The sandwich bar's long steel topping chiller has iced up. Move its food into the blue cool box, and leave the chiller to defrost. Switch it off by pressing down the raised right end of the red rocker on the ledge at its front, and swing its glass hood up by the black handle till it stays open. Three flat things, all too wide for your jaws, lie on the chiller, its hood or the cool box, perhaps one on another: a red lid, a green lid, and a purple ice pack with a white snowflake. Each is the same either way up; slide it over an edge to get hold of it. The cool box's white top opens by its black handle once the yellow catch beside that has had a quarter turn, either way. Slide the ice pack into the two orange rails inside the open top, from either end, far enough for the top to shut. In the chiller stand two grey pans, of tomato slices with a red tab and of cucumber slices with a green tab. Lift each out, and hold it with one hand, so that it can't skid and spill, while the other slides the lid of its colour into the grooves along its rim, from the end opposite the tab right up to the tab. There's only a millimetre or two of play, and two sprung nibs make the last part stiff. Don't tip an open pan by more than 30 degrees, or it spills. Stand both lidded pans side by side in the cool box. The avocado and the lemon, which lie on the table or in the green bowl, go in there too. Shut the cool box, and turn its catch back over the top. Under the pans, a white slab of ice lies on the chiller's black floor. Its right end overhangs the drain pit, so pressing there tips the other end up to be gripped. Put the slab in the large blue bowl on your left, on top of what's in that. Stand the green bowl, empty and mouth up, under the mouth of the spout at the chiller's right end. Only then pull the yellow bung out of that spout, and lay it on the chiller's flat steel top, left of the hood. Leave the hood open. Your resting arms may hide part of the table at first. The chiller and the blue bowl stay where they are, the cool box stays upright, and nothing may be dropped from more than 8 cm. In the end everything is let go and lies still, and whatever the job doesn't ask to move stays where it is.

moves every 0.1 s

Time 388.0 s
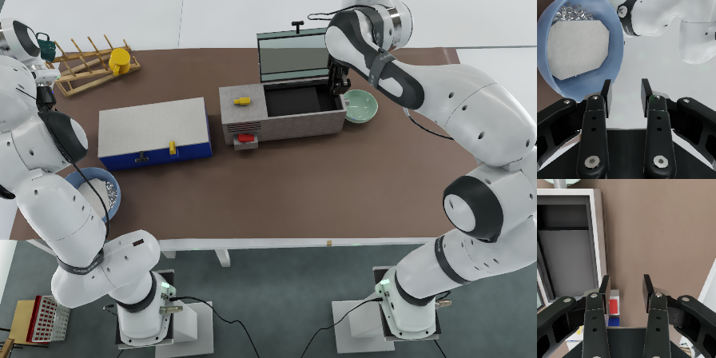C564 R546714418492600495511496401037e603653313 L353736386530553421521415451032e380668344

R543472493505500496500
R536475496505500496500
R537474495505501496500
R539473495506501496500
R542472494505500496500
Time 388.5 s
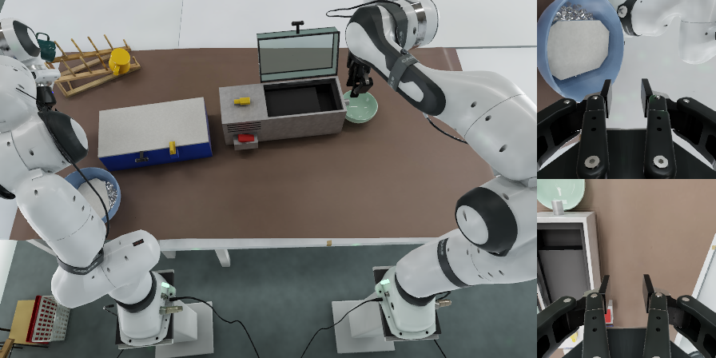C564 R559708413495600495512495401037e607652307 L353736386530553421521415451032e380668344

R536475496505500497500
R534476497505500497500
R531478498506501497500
R529480499505501496500
R526481500505501496500
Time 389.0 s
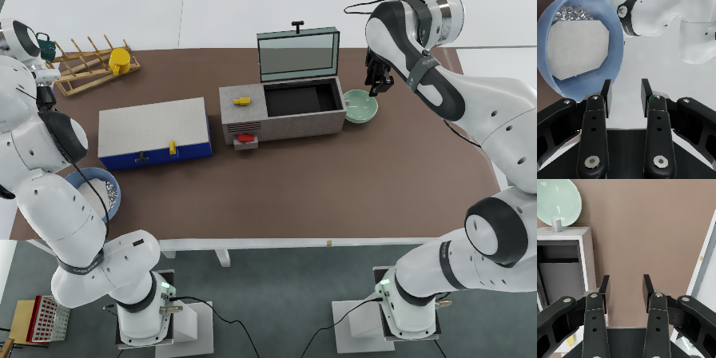C564 R569702409497600495512496401037e610652301 L353736386530553421521415451032e380668344

R522482501505501497500
R520484503505501497500
R518485504505500497500
R518486504505500497500
R517486504505500497500
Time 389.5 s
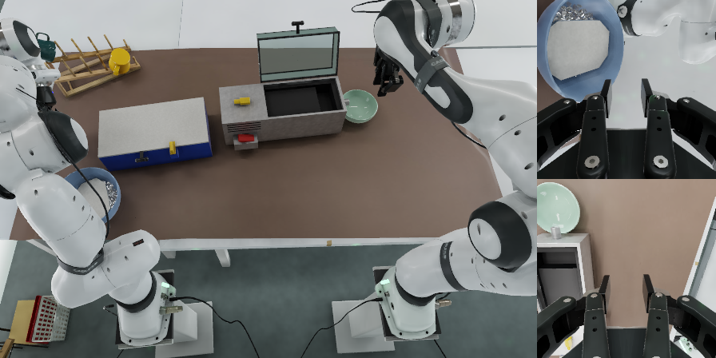C564 R573700408498600495512496401037e611652299 L353736386530553421521415451032e380668344

R517485504505501498500
R517485504505501498500
R514486505505501498500
R512488506505501498500
R510489507505501497500
